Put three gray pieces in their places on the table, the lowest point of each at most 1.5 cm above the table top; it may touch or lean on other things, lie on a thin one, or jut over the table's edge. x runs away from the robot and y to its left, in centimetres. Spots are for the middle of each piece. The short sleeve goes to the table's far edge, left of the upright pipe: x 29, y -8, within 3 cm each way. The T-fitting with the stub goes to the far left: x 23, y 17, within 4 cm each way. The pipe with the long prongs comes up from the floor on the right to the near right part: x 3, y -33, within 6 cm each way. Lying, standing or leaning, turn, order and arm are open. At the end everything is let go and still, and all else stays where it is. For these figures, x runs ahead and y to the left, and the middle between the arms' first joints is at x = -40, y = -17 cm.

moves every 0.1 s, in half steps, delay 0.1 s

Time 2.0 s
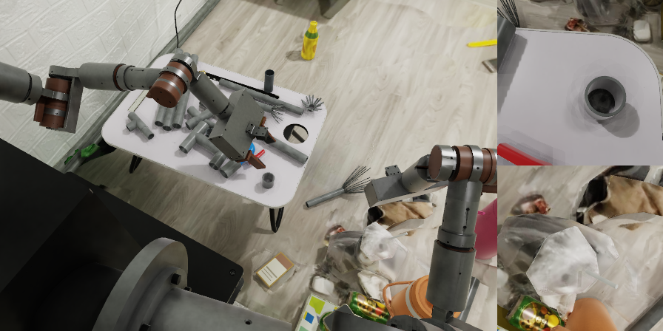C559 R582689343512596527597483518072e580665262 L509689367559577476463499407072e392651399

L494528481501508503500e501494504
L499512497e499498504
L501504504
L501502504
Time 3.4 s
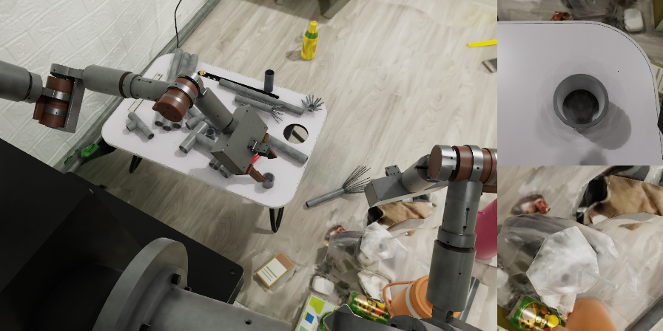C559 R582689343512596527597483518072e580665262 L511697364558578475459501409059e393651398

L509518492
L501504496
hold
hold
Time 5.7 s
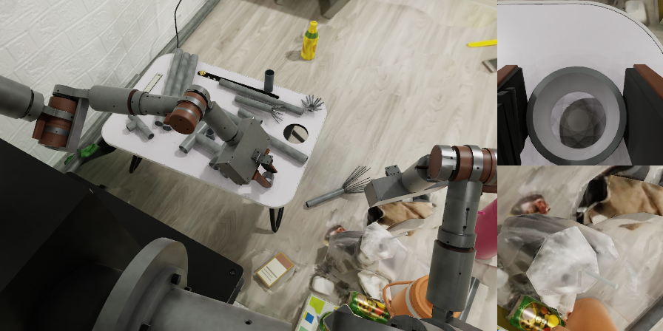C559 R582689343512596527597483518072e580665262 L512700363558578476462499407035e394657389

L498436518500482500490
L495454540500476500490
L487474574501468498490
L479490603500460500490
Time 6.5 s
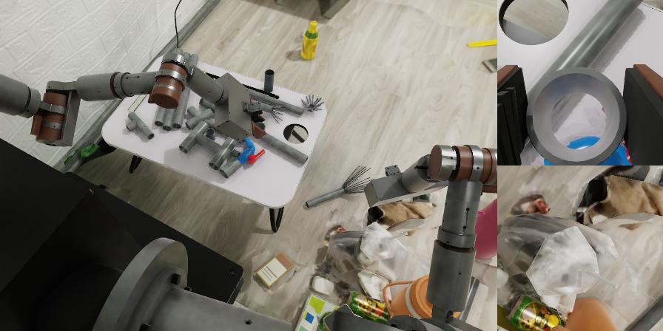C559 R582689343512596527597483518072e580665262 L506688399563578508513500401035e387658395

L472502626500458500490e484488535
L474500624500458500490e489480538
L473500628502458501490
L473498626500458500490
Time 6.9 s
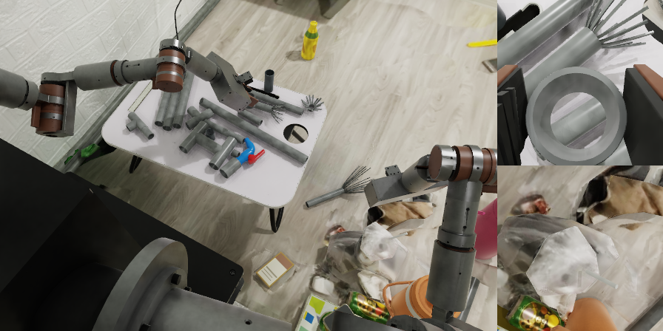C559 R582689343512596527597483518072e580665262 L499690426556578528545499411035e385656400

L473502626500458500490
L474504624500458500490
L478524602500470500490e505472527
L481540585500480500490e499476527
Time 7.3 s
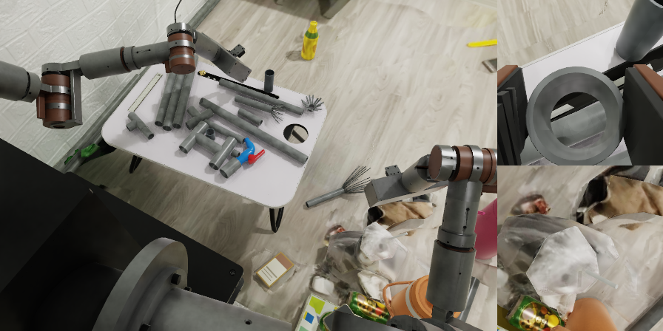C559 R582689343512596527597483518072e580665262 L494692452546578543569499427035e386652403

L485536556501490503490
L493528525
L499514510
L499502504
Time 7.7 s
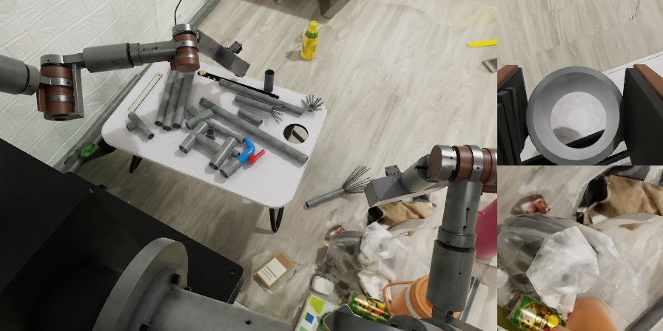C559 R582689343512596527597483518072e580665262 L492699460543578545572500431035e386650406

hold
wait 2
L500510500
L500518500
L499524497
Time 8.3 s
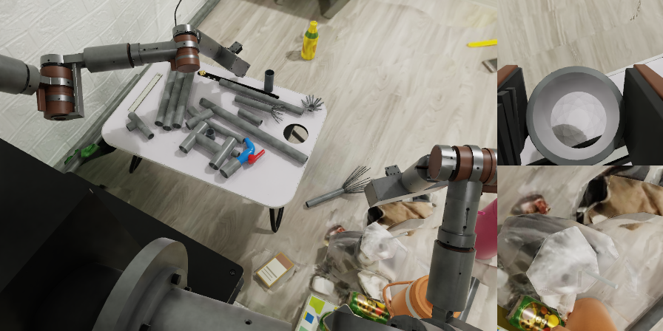C559 R582689343512596527597483518072e580665262 L492700461543578545572500431035e386650405

L499528497
L498526499
L498522499
L500512500500500500515e495496509
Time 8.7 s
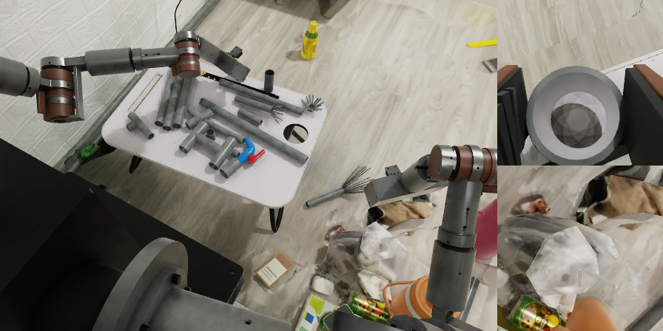C559 R582689343512596527597483518072e580665262 L492705461543578545572500431035e386651405

L500502500500500500515e495494509
L499498502500500500509
hold
hold
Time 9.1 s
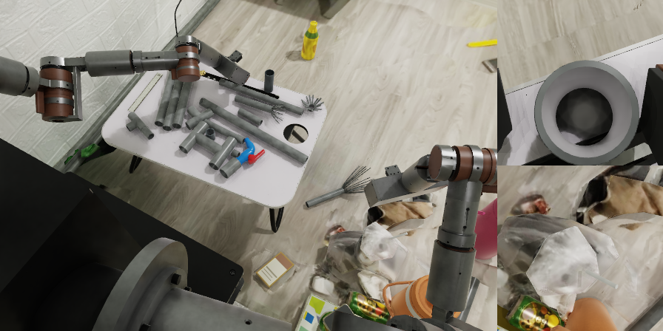C559 R582689343512596527597483518072e580665262 L492707460543579545572500431051e386650406

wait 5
L500488500
L500476500
L502450501498508506500
L500430500494516513500
L492434493492520516500
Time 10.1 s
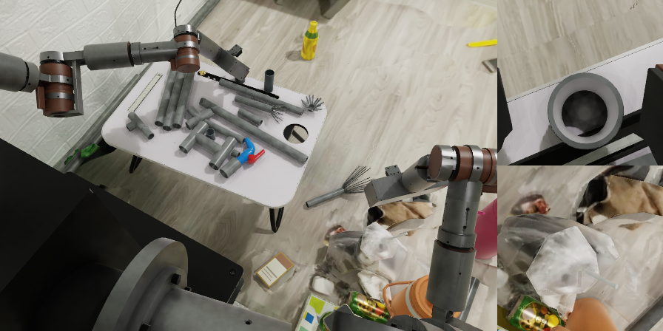C559 R582689343512596527597483518072e580665262 L491697459541582540568502426051e387646409

L482450485491524520500
L459470467483536532500
L435486450477548541500
L423492442479550543500
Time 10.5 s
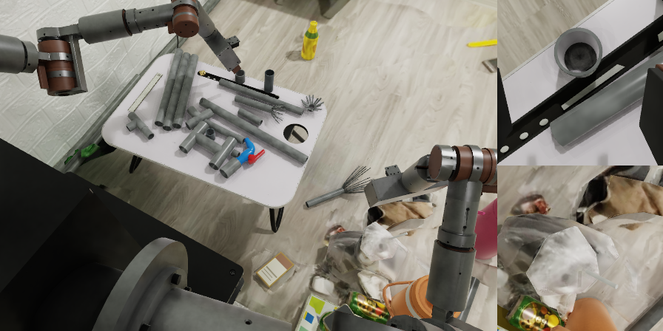C559 R582689343512596527597483518072e580665262 L482690451528594518542505409051e389636415

L413500434479548543500
L411502431479548543500
L410504431479550543500
L409504433486556527504
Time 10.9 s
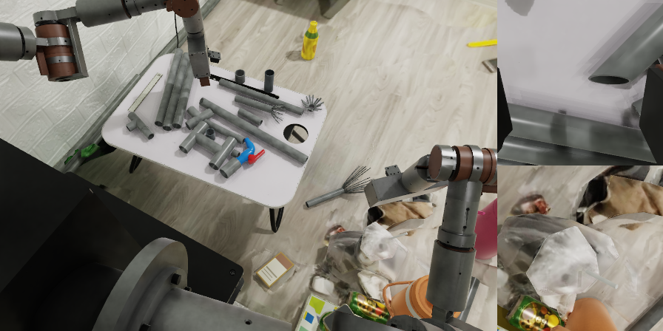C559 R582689343512596527597483518072e580665262 L461691436496600496503497400051e387632419

L410504429492562512500
L404510429496564507500
L404512429497566503500
L403516431495566502500
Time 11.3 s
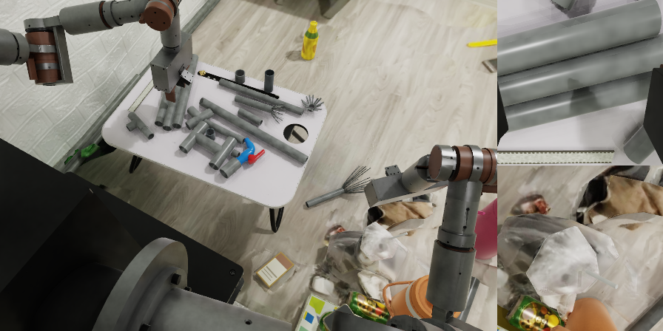C559 R582689343512596527597483518072e580665262 L441691421488599497455492411054e376639422

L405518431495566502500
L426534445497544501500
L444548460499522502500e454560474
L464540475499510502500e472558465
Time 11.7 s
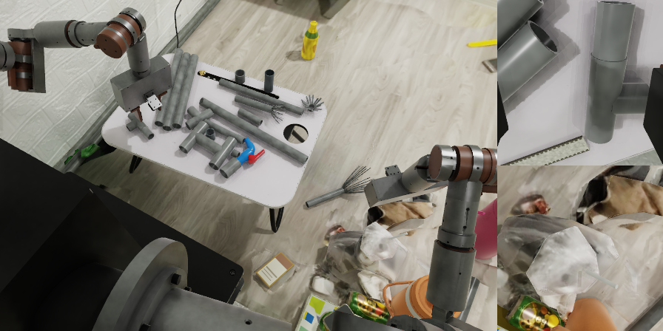C559 R582689343512596527597483518072e580665262 L425698409486599500427490432054e364647422

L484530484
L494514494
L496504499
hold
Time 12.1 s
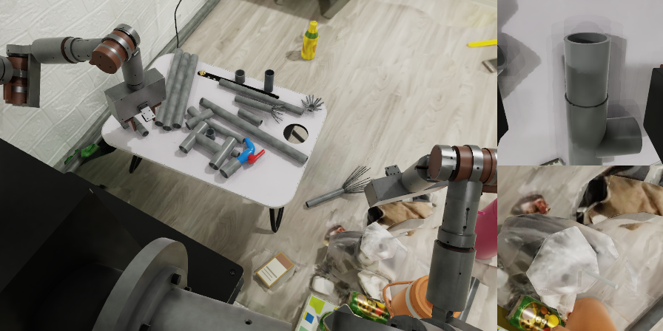C559 R582689343512596527597483518072e580665262 L423702407486599499427489433054e360653419

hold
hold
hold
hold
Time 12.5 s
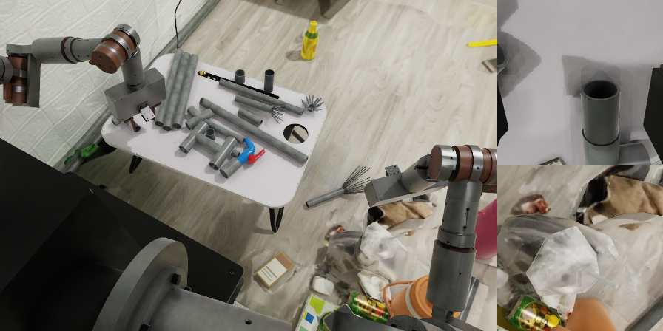C559 R582689343512596527597483518072e580665262 L423702407486599499427489433054e360653419

L490498505501496503500
L479498512501494504500
L458502524500488513500
L440504534500480519500e477508499
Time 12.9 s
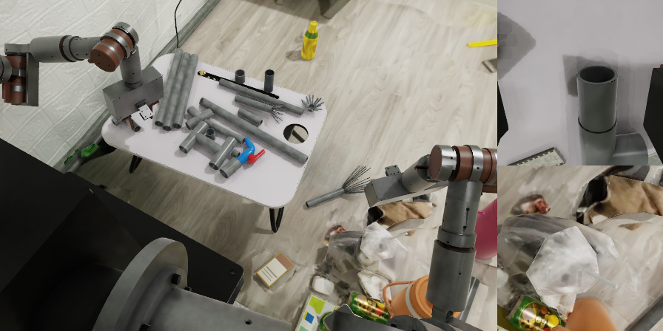C559 R582689343512596527597483518072e580665262 L418701410481598499430486430054e358653419

L455518525499488508492e473516493
L474536508500498500492
L483536500499500502494
L492528497
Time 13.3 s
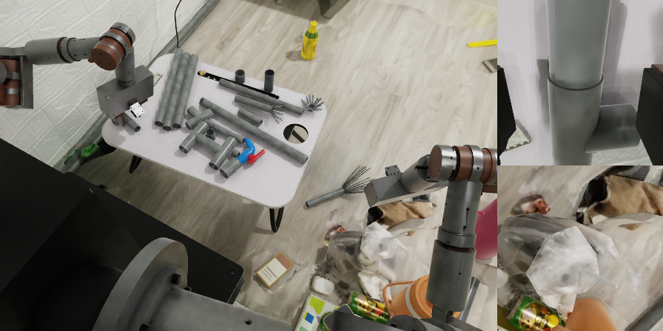C559 R582689343512596527597483518072e580665262 L410707413477597497436483426045e353655419

L496514499
L498504499
hold
hold
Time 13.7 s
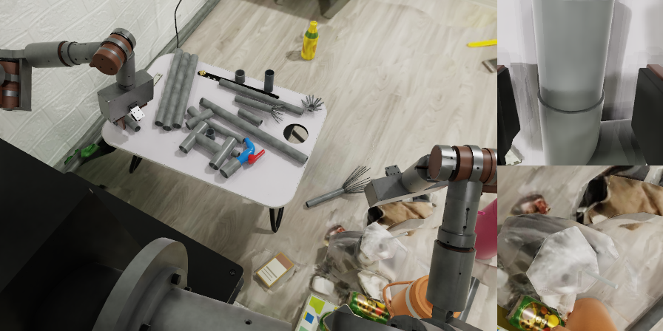C559 R582689343512596527597483518072e580665262 L410709413477597497436482426044e352656418

L500500500500500500460
L500500500500500500460
L500500500500500500476
L500500500500500500476
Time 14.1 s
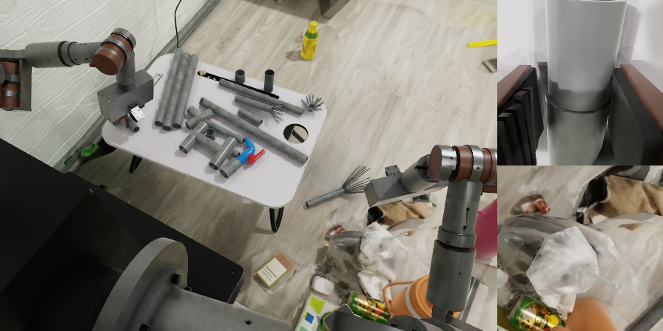C559 R582689343512596527597483518072e580665262 L410709413477597497436482426025e352656418

L500500500500500500476
L500488500
L500474500
L503458503500484500490
L504446508501468498490
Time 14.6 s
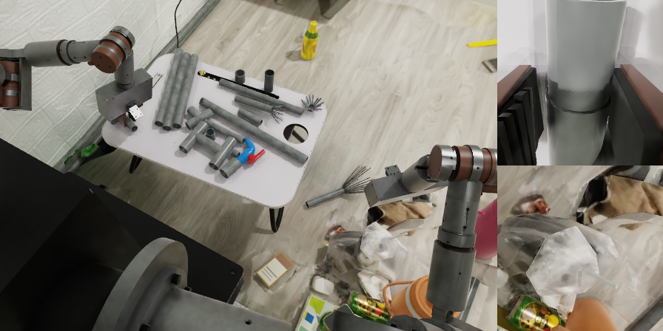C559 R582689343512596527597483518072e580665262 L409704413476597496440481422025e353655418

L508452520501456498490
L510460533500446500490
L513474549500438500490e500472523
L517488561501430498490e493470525
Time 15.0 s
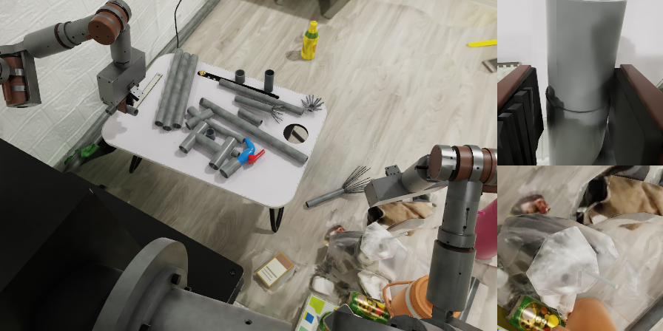C559 R582689343512596527597483518072e580665262 L412696419480597487475482405025e355653420

L515494573500428500490
L518498578500428500490
L519498579500428500490
L519500579500430500490
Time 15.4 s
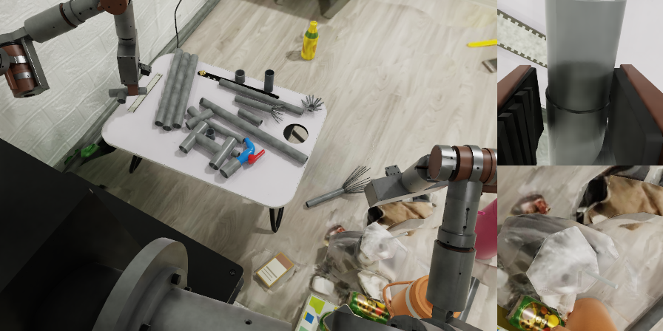C559 R582689343512596527597483518072e580665262 L415695436489597478531482407025e356648423

L519500579500430500490
L519498579500428500490
L518498578501428498490
L518498578501428498490
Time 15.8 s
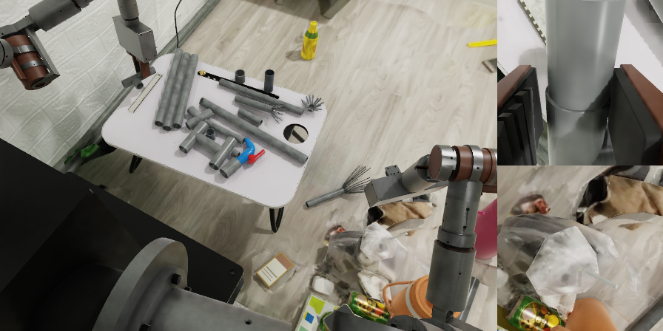C559 R582689343512596527597483518072e580665262 L420696453502597476576483437025e359644425

L520498577500430500490
L520500577498430499490
L516512571498446499490
L514524564500462500490
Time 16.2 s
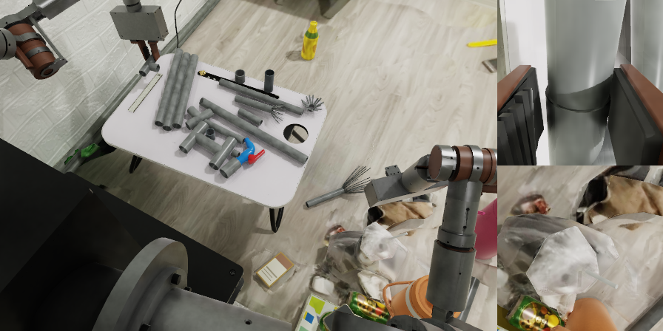C559 R582689343512596527597483518072e580665262 L424697470514597480597483482025e363638427

L511522542500480500490
L507516523
L502508511
hold
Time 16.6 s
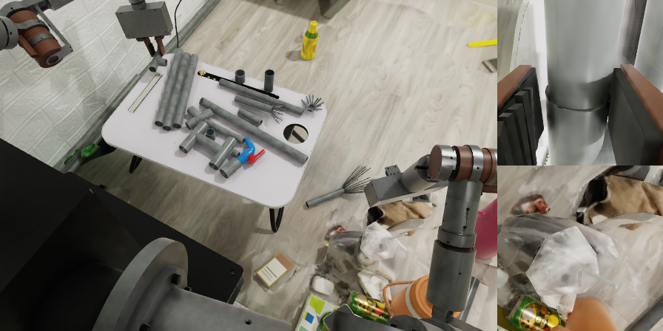C559 R582689343512596527597483518072e580665262 L425702477515597481598483492025e367633428

hold
hold
L500510500
L500518500
L498524499
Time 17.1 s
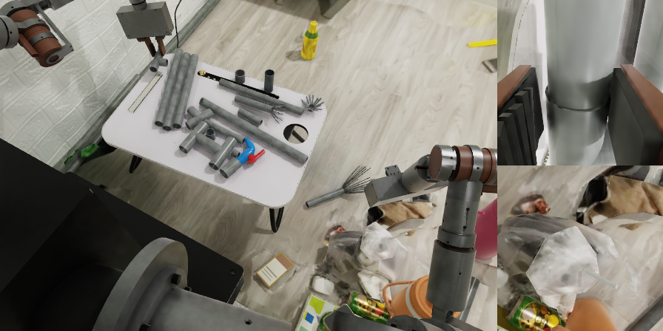C559 R582689343512596527597483518072e580665262 L426702477516597482598483491025e368633428

L500528500
L500526500
L500520500
L500510500500500500514
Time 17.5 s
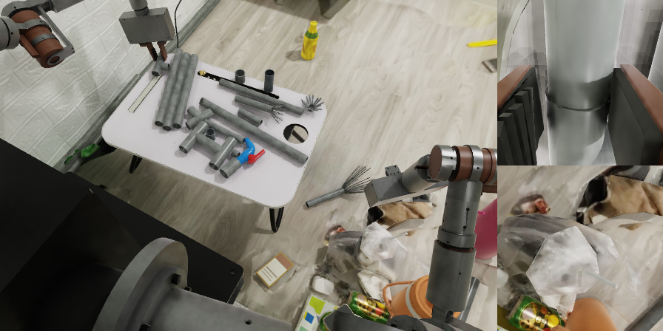C559 R582689343512596527597483518072e580665262 L426708477516597482598482491025e369633428

L501502498500500500512
L501500498500500500505
L500500500
hold
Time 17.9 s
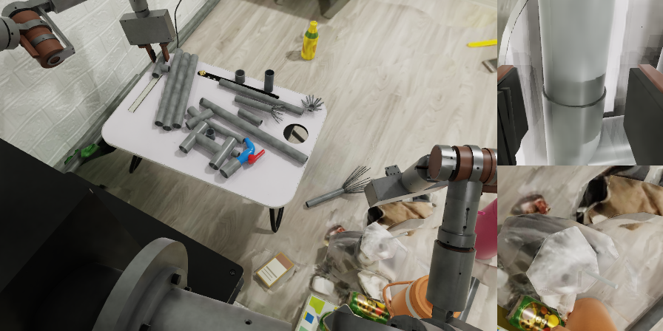C559 R582689343512596527597483518072e580665263 L426708477516597482598482491038e369633428

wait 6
R496506511499506502500 L497486501
R492512523501514504500 L496474501
R481524549502528507500 L496462501
R474536569501542511500 L496450501
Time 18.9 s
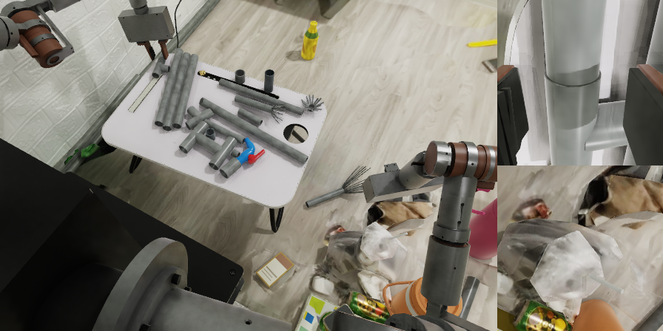C559 R581693348513596525599485505072e575667268 L425703477515597482598483491037e368633428

R467550584502554518495 L497442497
R464560593504564520495 L500436494
R464572585502564520495 L484446471
R465578577502560518500 L467460448
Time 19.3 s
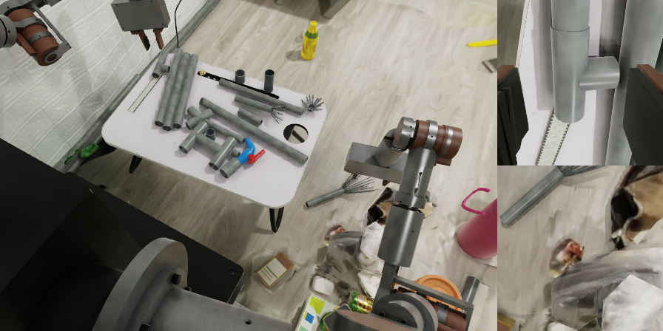C559 R575706367511597521591499459066e558671283 L424689474516597482598482490037e364635429

R471594560502558518500 L470480458
R474608546500558519500 L478496471
R482612534500560517494 L488502485
R485616526502560518494
